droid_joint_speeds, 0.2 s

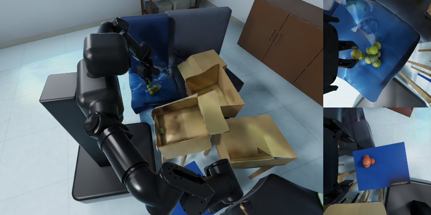R joints 61 -115 -26 -87 59 -56 10, 352 -483 215, 0 0 -100, -3 100 0, 105. L joints 87 105 32 -91 44 20 -28, 296 492 70, 2 -13 -99, -86 -51 5, 34. Camera 110 -566 1126, 17 57 -80, 96 -28 0

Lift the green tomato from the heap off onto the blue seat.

[0.00, 0.00, 0.00, 0.00, 0.00, 0.00, 0.00, 0.00, -0.13, -0.27, -0.24, -0.14, -0.36, 0.30, 0.18, 0.72]
